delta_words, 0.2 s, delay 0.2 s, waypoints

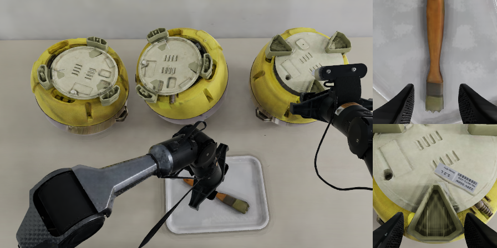R 270 630 367, -4 69 72, 100 1 4, 60. L 41 793 212, 20 97 -10, 47 0 88, 43. Camera 863, -3 90 44, 100 4 0

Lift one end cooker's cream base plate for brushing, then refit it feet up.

R down 26 away 4 tipaway 0 close 41 L right 0 tipnear 1 open 1
